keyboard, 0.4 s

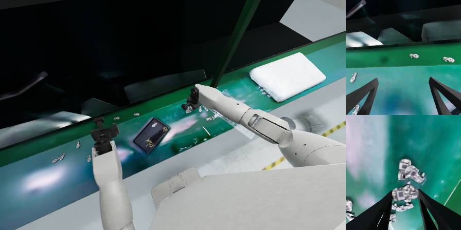R 171 836 505, 0 100 0, -56 -1 83, 45. L -395 706 274, -40 60 69, 90 14 41, 89. Base. Head -25 62. Camera 875, 2 89 46, 100 -2 0

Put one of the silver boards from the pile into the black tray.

R> d2 r6 w2 x5
